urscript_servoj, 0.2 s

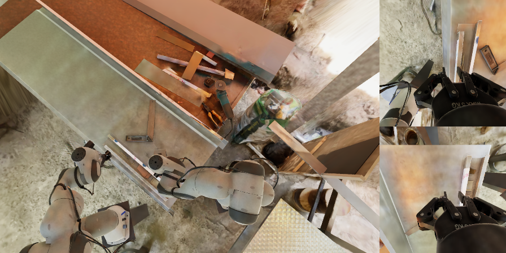R joints 29 -12 34 -155 11 144 19, 197 -19 133, 0 0 -100, -57 82 0, 41. L joints 3 -22 -14 -167 -9 146 144, 331 317 133, 1 0 -100, 57 -82 1, 40. Camera 51 -142 1450, 26 -7 -96, -27 -96 0
servoj([0.5002, -0.2078, 0.5894, -2.7032, 0.1957, 2.5146, 0.3281]) # right
rq_move(136) # right
servoj([0.0610, -0.3877, -0.2483, -2.9121, -0.1559, 2.5404, 2.5056]) # left
rq_move(138) # left

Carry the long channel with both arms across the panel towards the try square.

servoj([0.5053, -0.2068, 0.5896, -2.7033, 0.1974, 2.5160, 0.3309]) # right
rq_move(137) # right
servoj([0.0627, -0.3845, -0.2513, -2.9133, -0.1533, 2.5425, 2.5053]) # left
rq_move(137) # left
